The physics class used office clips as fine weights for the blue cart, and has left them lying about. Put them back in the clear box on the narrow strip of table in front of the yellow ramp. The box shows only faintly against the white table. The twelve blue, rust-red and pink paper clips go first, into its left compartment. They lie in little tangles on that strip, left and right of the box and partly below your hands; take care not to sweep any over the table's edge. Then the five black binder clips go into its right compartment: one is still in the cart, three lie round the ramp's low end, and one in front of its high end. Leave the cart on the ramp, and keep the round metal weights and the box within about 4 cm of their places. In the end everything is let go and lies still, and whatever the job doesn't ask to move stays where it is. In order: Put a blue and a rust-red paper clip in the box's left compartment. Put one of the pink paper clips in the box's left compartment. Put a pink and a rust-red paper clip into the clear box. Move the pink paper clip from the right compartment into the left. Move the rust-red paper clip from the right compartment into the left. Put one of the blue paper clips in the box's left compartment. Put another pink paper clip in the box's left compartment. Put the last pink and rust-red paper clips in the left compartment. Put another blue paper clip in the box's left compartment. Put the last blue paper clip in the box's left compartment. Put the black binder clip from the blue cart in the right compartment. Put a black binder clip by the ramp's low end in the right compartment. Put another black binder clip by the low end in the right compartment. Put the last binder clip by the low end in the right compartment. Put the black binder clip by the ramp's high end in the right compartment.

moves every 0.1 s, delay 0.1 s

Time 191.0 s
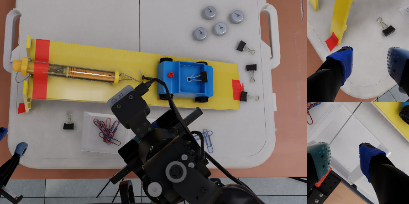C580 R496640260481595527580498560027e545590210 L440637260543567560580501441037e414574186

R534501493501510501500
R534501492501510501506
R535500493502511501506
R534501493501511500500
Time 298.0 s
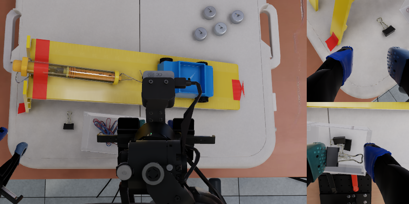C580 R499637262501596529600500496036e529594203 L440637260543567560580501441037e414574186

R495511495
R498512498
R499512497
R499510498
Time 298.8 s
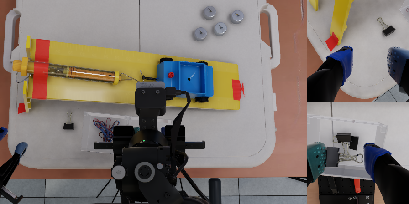C580 R497644261501596528600500498036e527594202 L440637260543567560580501441037e414574186

R499506498
R499502498
hold
hold
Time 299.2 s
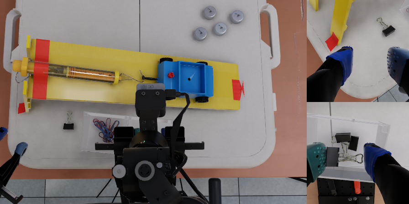C580 R497646260501596528600499498036e527594202 L440637260543567560580501441037e414574186

hold
R498504499
R498507499
R499507499
R499505499
R500498500500500500514 L512507504501497499500
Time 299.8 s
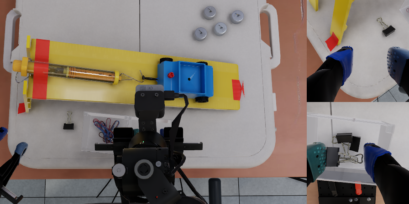C580 R496648260501596527600500498036e526594201 L440637260543567560580501441037e415575186

R502492500500500500506 L524515509502493498500
R502492501 L525514507502494497500
R502481501 L521513507502495498500
R502469500501499500500 L521515509502493499500
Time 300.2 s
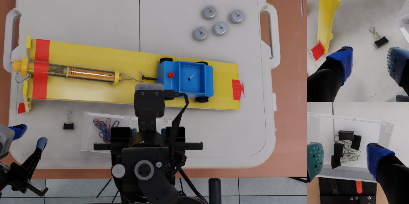C580 R497645260500596526600500498041e527594202 L447642262540565565585501447037e421581186

R500465503503498500500 L525515508502493498500
R506466503503497500500 L520522506502495498505
R512465503504496501500e508500497 L515529506502496499505
R512475504505497501500e505500495 L510524503
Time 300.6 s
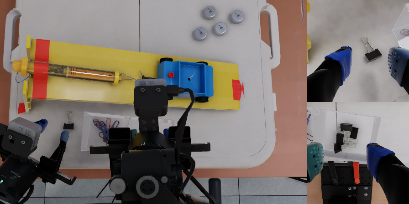C580 R497634259499596527600501500041e529594202 L454647265536562570588501453039e428586188

R521489501506494502500 L505510502
R532498497507490501500 L500502502
R532500498507493499500
R531501497506492500500
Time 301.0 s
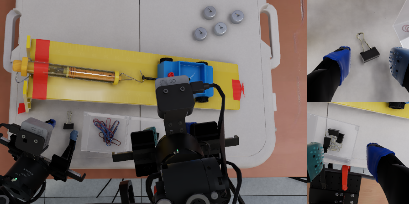C580 R506628260494593537599502512041e537593197 L456654265534562570589501455041e432589190

R534500498507490501500
R534500498506493499500
R530501497506493500500
R527500497506492501500
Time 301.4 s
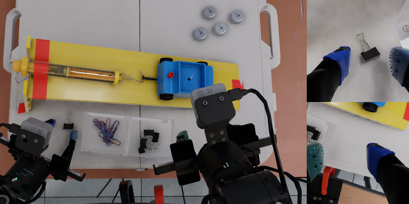C580 R517627260486589544597503525041e549589190 L456654265534562570589501455041e432589191

R528501496504494499500
R521501497503495499500
R517503498503496500504
R514504499503496500500
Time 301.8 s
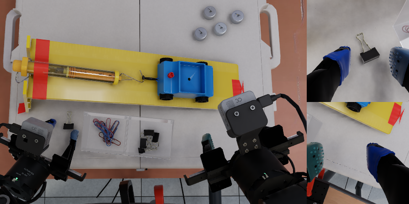C580 R525627259481585549594502533041e556584185 L456654266534562571589501455041e432589191

R513506498502497499500
R510505498501498499500
R509505498501498500500
R509504499501497500500
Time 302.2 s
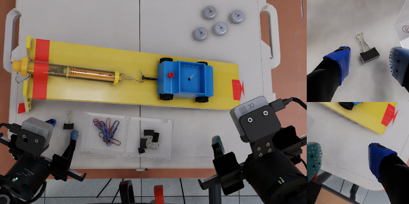C580 R529628259478583551593501538045e559581183 L456654265534562570589501455041e432589191

R510504498501498499500
R508503499501499500500
R505502499
R503501499
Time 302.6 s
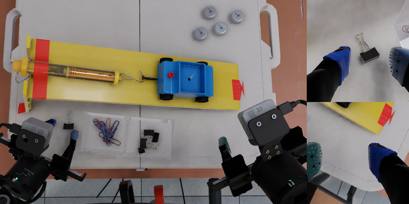C580 R531629259476582552591501540045e560580182 L456654266534562571589501455041e432589191

hold
hold
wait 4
L502506504500500500490
L505512508500500500490
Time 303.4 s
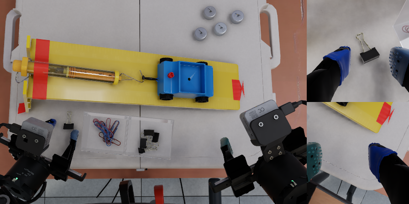C580 R532630259477582552591500540045e561579182 L456654266534562571590501455039e432589191

L504511506500500499494
L501508502
L499504499499500500469
L501501499499500500469
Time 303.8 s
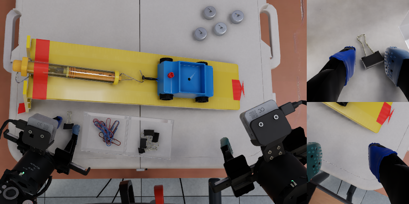C580 R532630259477582552591500540045e561579182 L457657268534561571590501456026e434591194

L501501499499500500481
L501501499499500500481
L501501499499500500481
L501495499
L500489499
L499481499
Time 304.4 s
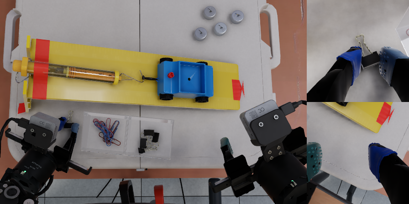C580 R532630259477582552591500540045e561579182 L459656268535562570590500455021e434591194

L496478499
L496485500
L497494500
L497499499
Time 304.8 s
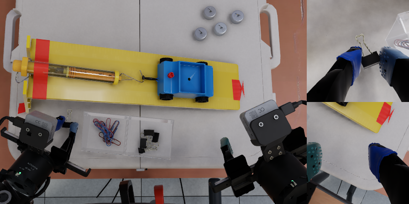C580 R532630259477582552591500540045e561579182 L459650268535562570589500455021e432589191

L496500500
L497499501
hold
hold
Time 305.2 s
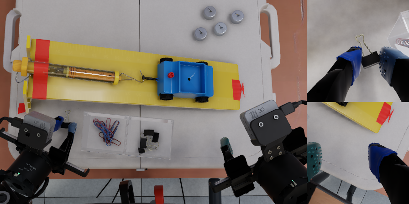C580 R532630259477582552591500540045e561579182 L458650267535562570590501455021e431589190

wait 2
L502478499497502502490
L504456499494503503490
L518458500496504503490
L531475497496504503490
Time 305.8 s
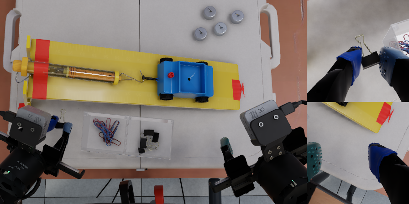C580 R532630259477582552591500540045e561579182 L458643267534567566589500454021e429587188

L537487494495504502490
L541491495496504501490
L540495497496503501490
L542497496496503501490
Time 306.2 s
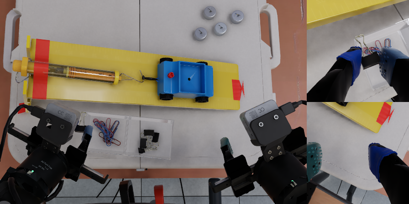C580 R532630259477582552591500540045e561579182 L471637264532575558587502450021e432589189

L527497499
L528497498498502500490
L532499497496502502490
L544498495496504500490
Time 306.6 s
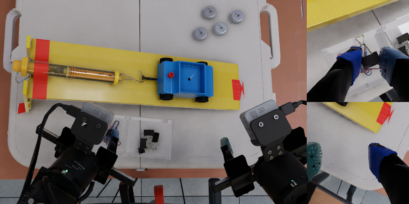C580 R532630259477582552591500540045e561579182 L482636262530578554586502449021e439592191

L526499498498503501490
L522505498497502501490
L522511498497501502490
L527511497497503501490
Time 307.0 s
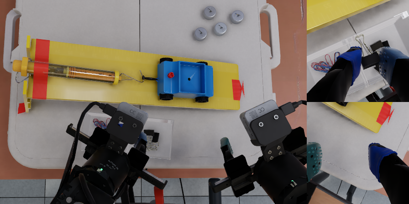C580 R532630259477582552591500540045e561579182 L492638261530581550584501446021e445594194

L518507498498502501490e505502513
L509508500e498501512
L504511501
L500513501
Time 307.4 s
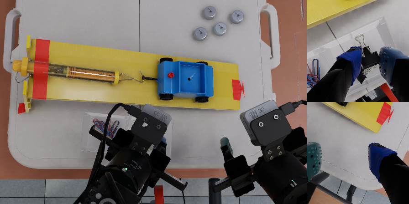C580 R532630259477582552591500540045e561579182 L498641260531583547584500445021e449595197

L501510501
L502507501
L502507500e496500508
L503507501e495500510
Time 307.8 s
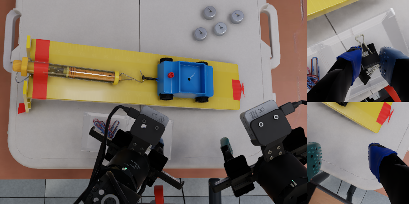C580 R532630259477582552591500540045e561579182 L498645259530583547584500446021e448595198

L500507502
L500505501
L501502501
hold
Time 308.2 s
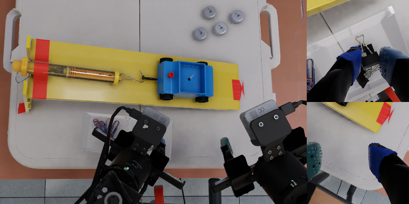C580 R532630259477582552591500540045e561579182 L498647260530583547584500445021e448595200

L502500501
hold
hold
hold
hold
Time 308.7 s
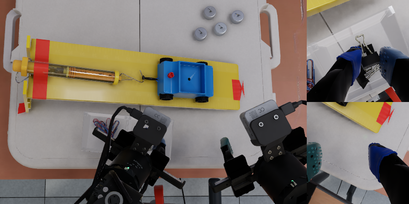C580 R532630259477582552591500540045e561579182 L498647260530583547584501445021e448595200

hold
hold
L500500500500501500514
L500500500499501500507
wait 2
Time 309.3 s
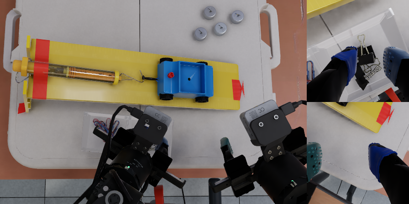C580 R532630259477582552591500540045e561579182 L499647260531583547583500445028e448595201

hold
hold
hold
L499479500
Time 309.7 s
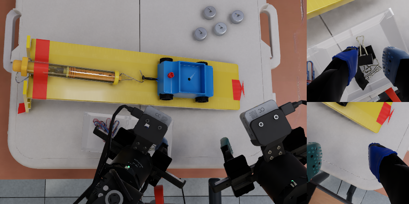C580 R532630259477582552591500540045e561579182 L499647260531583547583500444028e447595201

L497459500501500500500
L485464502505500497500
L472482500505500497500
L468495497502500499500
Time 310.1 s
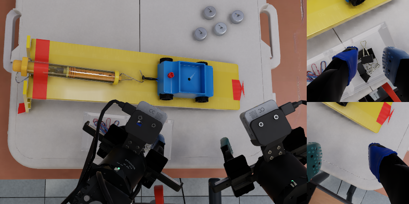C580 R532630259477582552591500540045e561579182 L495636260533581548582501443028e442594200

L469495499503500498500
L466498499503500498500
L465501498502500499500
L466500498503500499500
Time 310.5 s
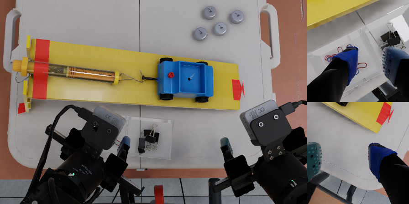C580 R532630259477582552591500540045e561579182 L482635260535579551582500443028e431589195

L464500499504500498500
L465501498
L464501498502500499500
L464500498503500498500
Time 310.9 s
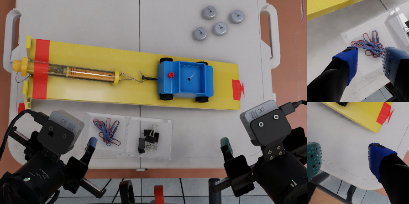C580 R532630259477582552591500540045e561579182 L469634260539575554581500442028e422583192

L464502498503500500500
L464503497502500500500
L465503497502500499500
L467503498
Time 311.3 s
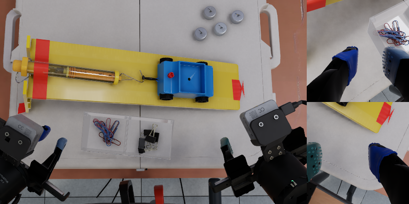C580 R532630259477582552591500540045e561579182 L457634260542571557581500441028e415577189

L477503497500499500500
L482503498501500500513
L484505498501500500513
L484506498501499500507
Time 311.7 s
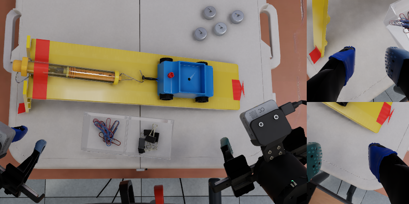C580 R532630259477582552591500540045e561579182 L448635260543569558580500441036e412573189

L487505498
L488504498500500500500
L489503499
L489503499
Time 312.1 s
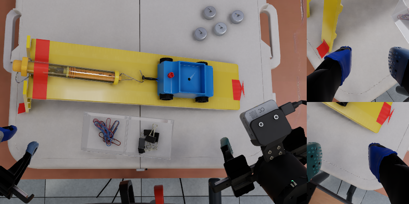C580 R532630259477582552591500540045e561579182 L444636260544568559580500440040e411572189

L491503499501500500500
L491502499
L493502499
L496501499
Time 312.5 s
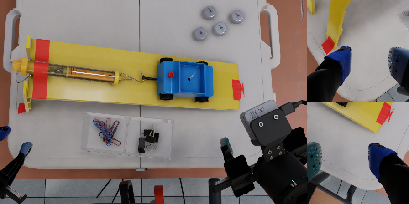C580 R532630259477582552591500540045e561579182 L442637260544567559580500440040e411571189

L498501499
L498501499
L498501499
hold
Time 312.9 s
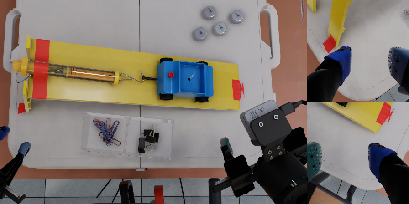C580 R532630259477582552591500540045e561579182 L441637260544567559580500440040e411571189

hold
hold
hold
hold
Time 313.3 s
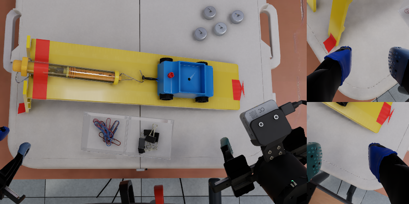C580 R532630259477582552591500540045e561579182 L441637260544567560580500441040e411571189

hold
hold
hold
hold
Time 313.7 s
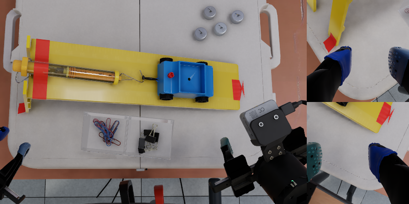C580 R532630259477582552591500540045e561579182 L441637260544567560580501441040e411571189

done
